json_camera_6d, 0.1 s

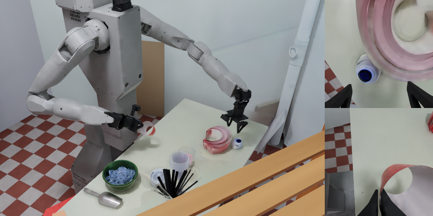R -117 98 1692, 60 17 78, 71 32 -62, 4. L 398 112 1698, -11 86 50, -53 -48 70, 71. Camera 1175, 0 -83 -56
{"right": {"position": [-0.117, 0.098, 1.692], "rotation": [0.356, -0.932, -0.066, 0.714, 0.317, -0.624], "gripper": 0.004}, "left": {"position": [0.398, 0.112, 1.698], "rotation": [-0.843, 0.182, -0.506, -0.525, -0.477, 0.705], "gripper": 0.071}}

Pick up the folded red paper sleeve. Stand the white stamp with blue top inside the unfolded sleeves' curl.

{"right": {"position": [-0.117, 0.098, 1.692], "rotation": [0.356, -0.932, -0.066, 0.714, 0.317, -0.624], "gripper": 0.002}, "left": {"position": [0.424, 0.120, 1.693], "rotation": [-0.949, 0.056, -0.311, -0.291, -0.541, 0.789], "gripper": 0.072}}
